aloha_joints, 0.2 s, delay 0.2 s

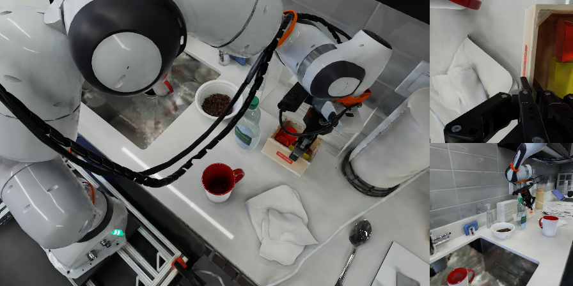R joints -4 30 -26 -104 1 111 53, 466 -296 114, -40 0 -92, 91 10 -40, 6. Camera 82 -335 822, 34 29 -90, 66 -75 1
[-0.078, 0.529, -0.459, -1.807, 0.019, 1.933, 0.927, 0.07]

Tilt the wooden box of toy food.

[-0.089, 0.487, -0.464, -1.933, 0.065, 2.149, 0.906, 0.00]
